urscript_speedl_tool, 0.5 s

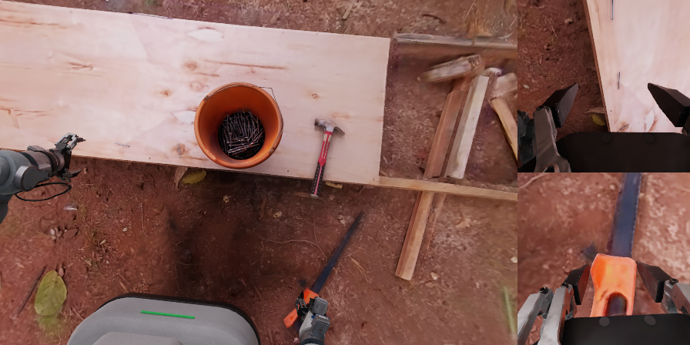R 188 1255 -350, 13 93 35, 94 0 -35, 62. L -518 1027 119, 6 97 23, 24 -24 94, 91. Camera 1166, 0 100 7, 100 0 0

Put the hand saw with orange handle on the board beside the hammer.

speedl(in_tool([0.126, -0.002, -0.186, 0.01, -0.01, -0.03]), a=5) # right
rq_move(201) # right
speedl(in_tool([0.000, 0.000, 0.000, 0.00, 0.00, 0.00]), a=5) # left
rq_move(28) # left
